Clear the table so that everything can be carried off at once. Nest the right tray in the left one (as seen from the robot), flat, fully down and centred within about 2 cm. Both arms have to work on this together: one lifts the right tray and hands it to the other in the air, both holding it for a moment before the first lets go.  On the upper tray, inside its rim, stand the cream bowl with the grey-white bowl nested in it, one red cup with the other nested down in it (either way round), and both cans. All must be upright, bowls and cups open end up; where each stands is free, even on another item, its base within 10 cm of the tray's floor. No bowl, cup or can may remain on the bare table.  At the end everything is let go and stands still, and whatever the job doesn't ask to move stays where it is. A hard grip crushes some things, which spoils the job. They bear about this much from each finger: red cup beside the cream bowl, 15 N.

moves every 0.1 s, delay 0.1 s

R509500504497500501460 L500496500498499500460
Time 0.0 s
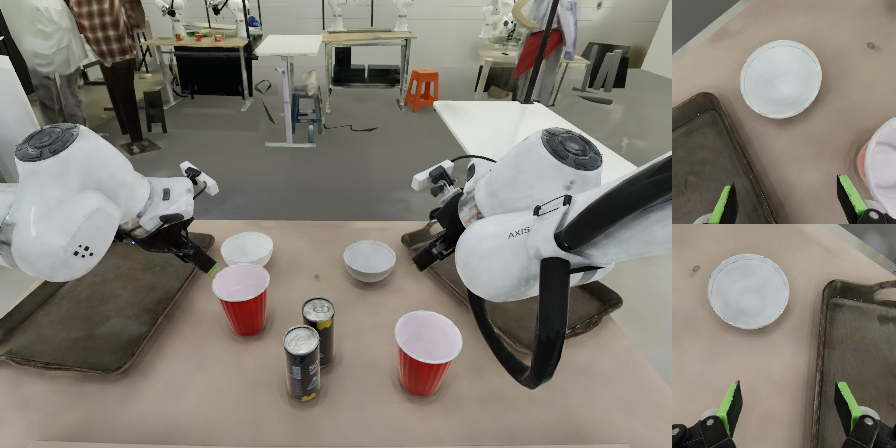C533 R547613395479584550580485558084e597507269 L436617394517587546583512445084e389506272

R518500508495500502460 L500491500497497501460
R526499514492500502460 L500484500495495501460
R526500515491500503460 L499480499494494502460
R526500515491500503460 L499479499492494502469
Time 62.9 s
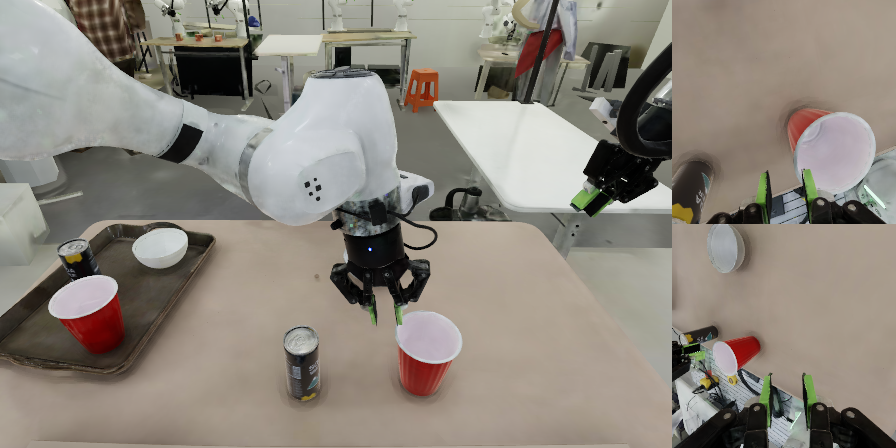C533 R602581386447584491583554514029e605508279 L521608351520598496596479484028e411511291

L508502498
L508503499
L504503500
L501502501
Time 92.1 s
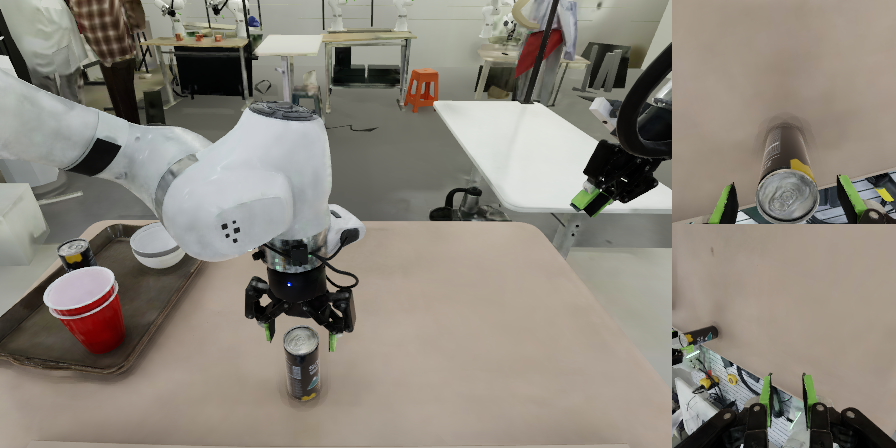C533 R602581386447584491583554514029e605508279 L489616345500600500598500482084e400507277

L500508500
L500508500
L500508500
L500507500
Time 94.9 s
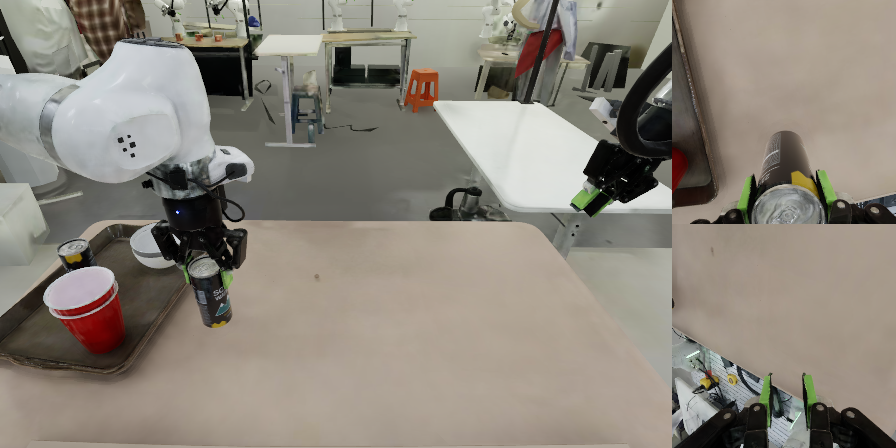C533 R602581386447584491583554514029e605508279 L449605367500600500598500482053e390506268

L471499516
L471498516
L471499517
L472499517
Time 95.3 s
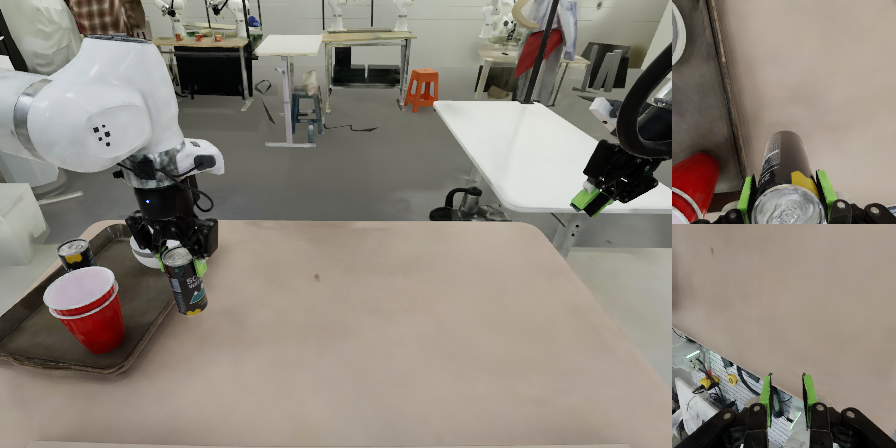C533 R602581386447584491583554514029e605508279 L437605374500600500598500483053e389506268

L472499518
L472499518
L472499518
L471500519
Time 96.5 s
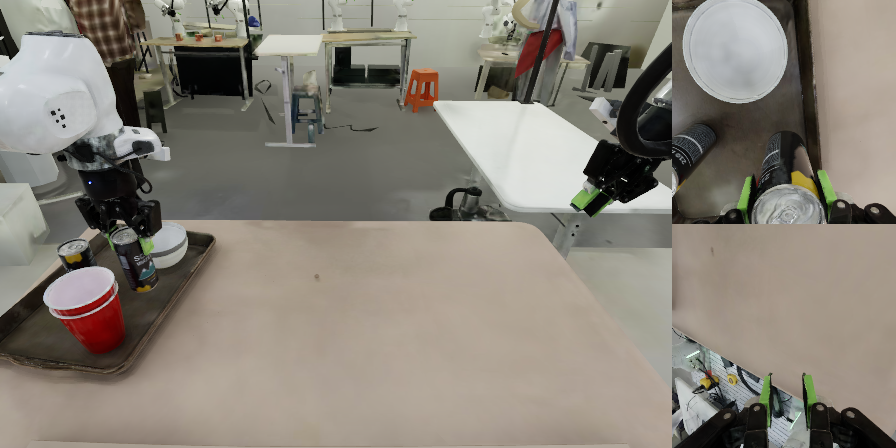C533 R602581386447584491583554514029e605508279 L410606389500600500598500482053e388506276

L493503506
L493502505
L494502505
L494502505
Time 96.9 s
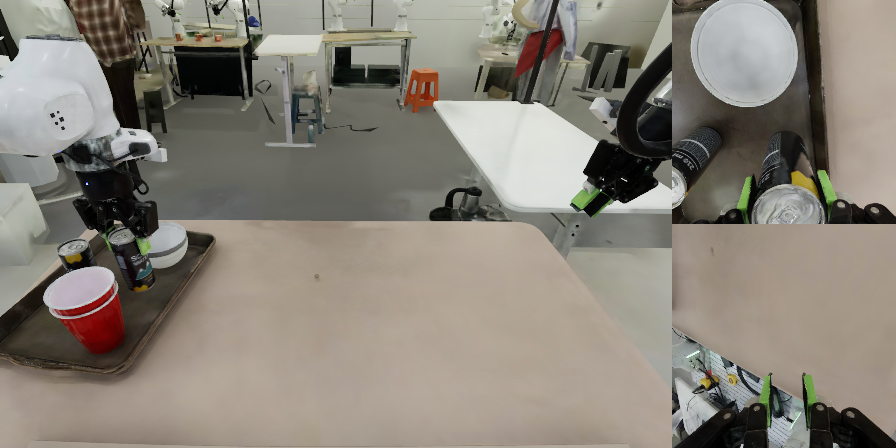C533 R602581386447584491583554514029e605508279 L407608391500600500598500482053e388506277

L495502505
L498501503
L499500502
hold
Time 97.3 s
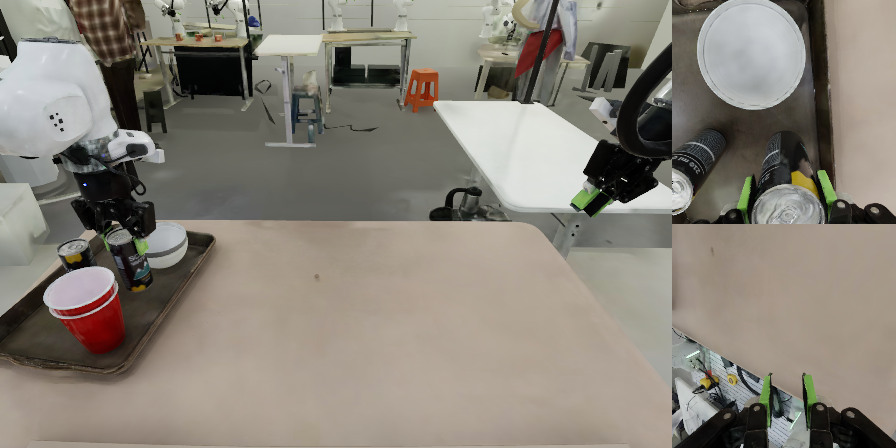C533 R602581386447584491583554514029e605508279 L406609392500600500598500482053e388506279

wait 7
L500508500
L500516500
L500522500
L500520500
L500513500
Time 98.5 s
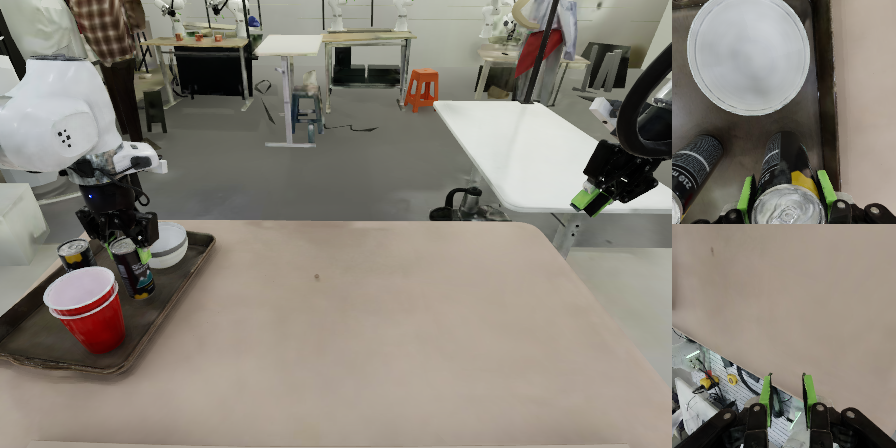C533 R602581386447584491583554514029e605508279 L406615392500600500598500482053e389507281

L500509500
L501504500500500500523
L501502500500500500523
L501500500500500500523
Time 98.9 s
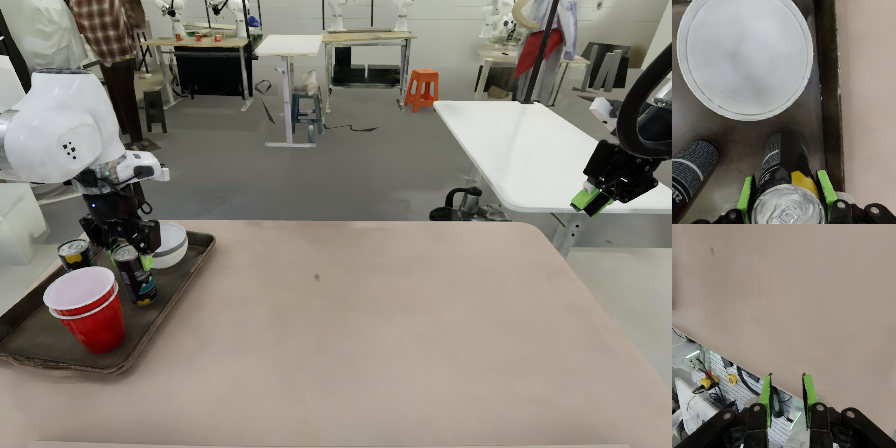C533 R602581386447584491583554514029e605508279 L406618392500600500598500482056e389507282

L500501499500500500515
L500493499500500500506
L500484499
L500467498
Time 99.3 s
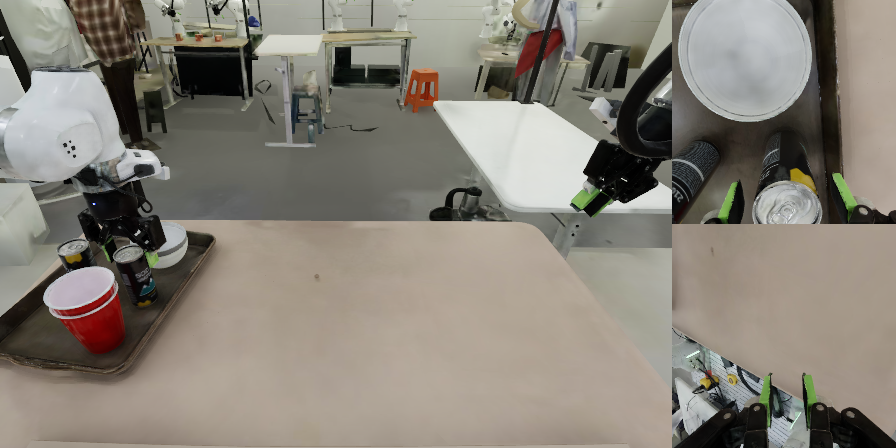C533 R602581386447584491583554514029e605508279 L406616392500600500598500482075e389507282

L500458498
L500454498
L500454498
L500455498
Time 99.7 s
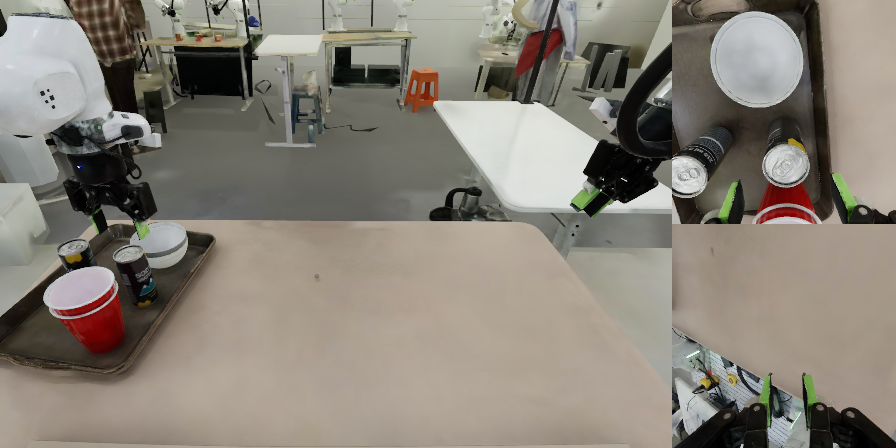C533 R602581386447584491583554514029e605508279 L406599392500600501598500482075e388506276

L500455498
L500466499
L500475499
L501490499
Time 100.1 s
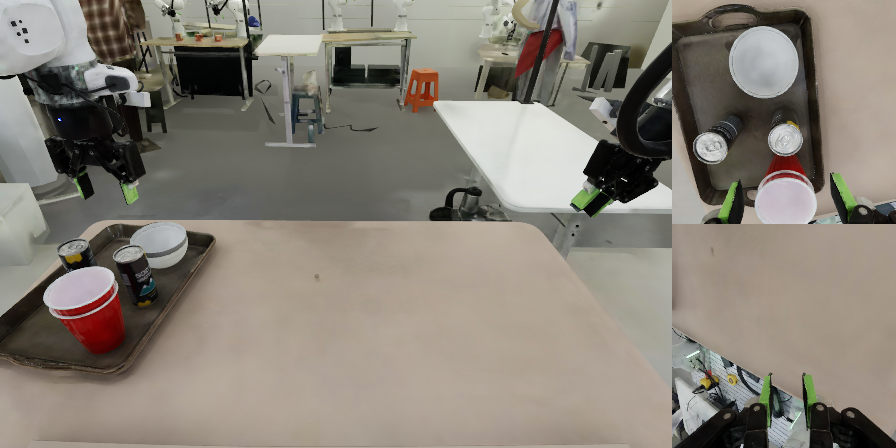C533 R602581386447584491583554514029e605508279 L406582392500600500598500482075e387506273

L501497499
L501502499
hold
hold
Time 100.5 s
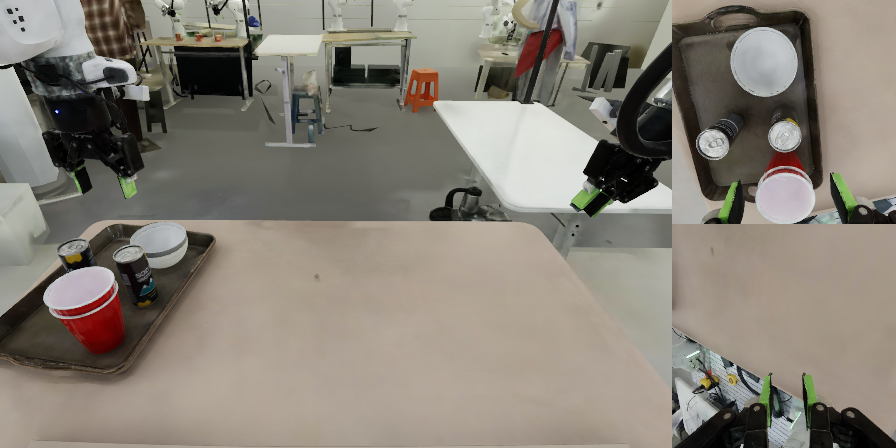C533 R602581386447584491583554514029e605508279 L406580392500600500598500482075e387506273

hold
hold
hold
hold
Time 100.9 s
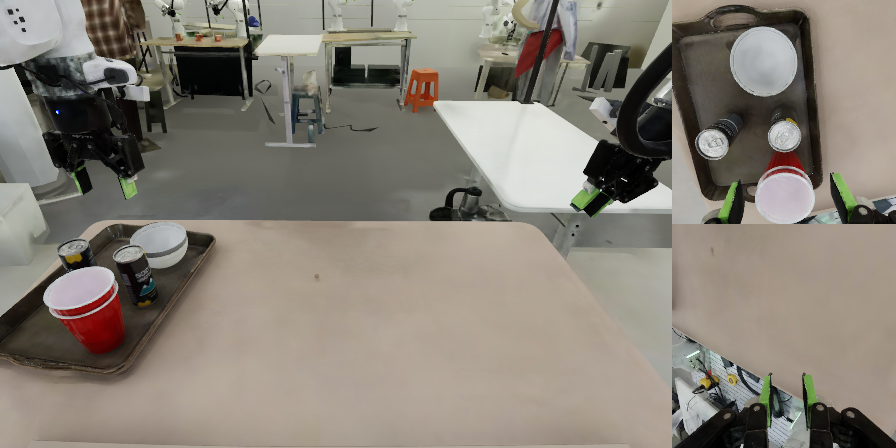C533 R602581386447584491583554514029e605508279 L406581392500600500598500482075e387506273

hold
hold
hold
hold
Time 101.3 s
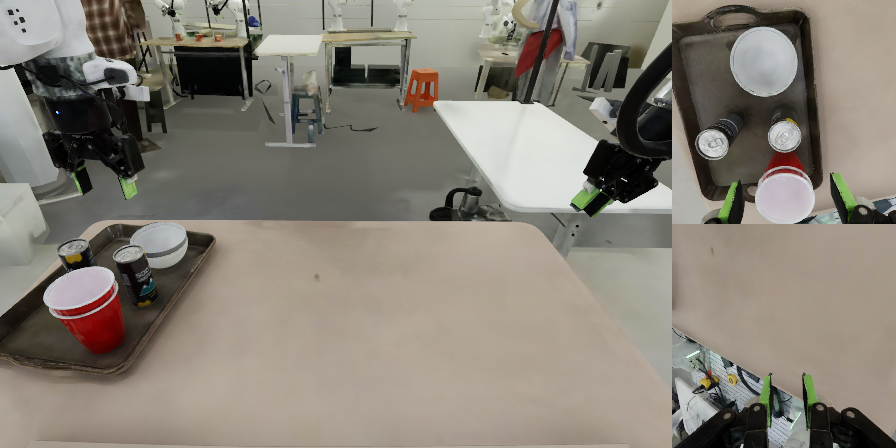C533 R602581386447584491583554514029e605508279 L406581392500600500598500482075e387506273

hold
hold
hold
hold
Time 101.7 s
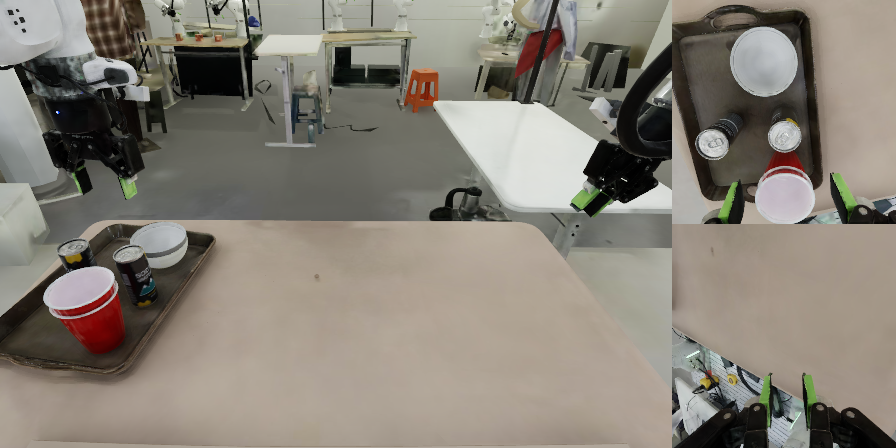C533 R602581386447584491583554514029e605508279 L406581392500600500598500482075e387506273

done
